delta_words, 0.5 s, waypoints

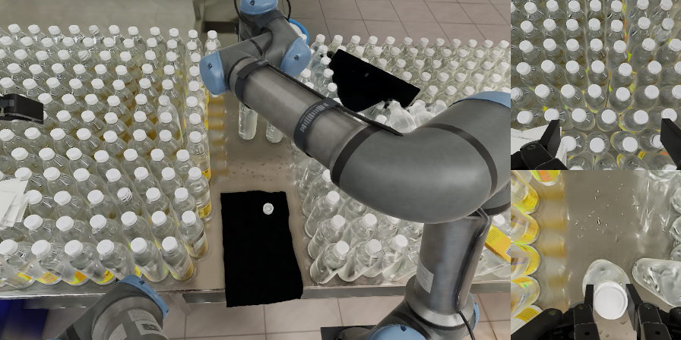R 27 635 699, -1 97 23, 100 -1 6, 30. L -382 421 360, -4 86 51, 100 1 6, 87. Camera 864, 6 84 54, 100 -7 0

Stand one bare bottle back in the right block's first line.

R right 131 up 5 near 129 tipaway 0 close 30
